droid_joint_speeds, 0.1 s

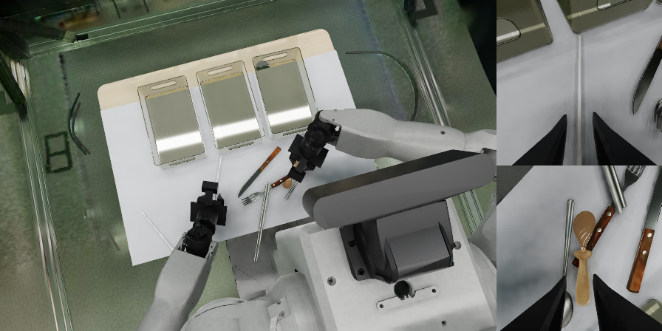R joints -25 -44 66 113 27 -12 78, 310 -54 44, -25 24 -94, 69 72 0, 33. L joints -41 46 -14 -126 34 30 -14, 286 223 29, 59 -25 -77, -39 -92 0, 30. Camera 144 148 1124, 19 -5 -98, -26 -97 0

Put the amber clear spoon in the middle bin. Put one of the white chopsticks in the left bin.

[0.00, 0.00, 0.00, 0.01, 0.00, 0.00, 0.00, 0.63, 0.00, 0.02, -0.02, -0.01, 0.02, -0.01, -0.05, 0.66]
